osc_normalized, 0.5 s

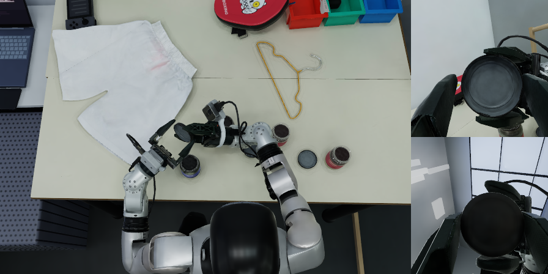R 287 121 227, -4 91 41, 1 41 -91, 55. L 284 124 229, 64 -69 34, -67 -72 -19, 62. Camera -17 58 1109, 31 1 -95, -1 -100 -1

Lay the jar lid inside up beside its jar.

[-0.004, 0.004, 0.001, 0.001, 0.000, 0.006, 0.52, -0.006, 0.000, 0.002, -0.006, 0.004, -0.011, 0.66]
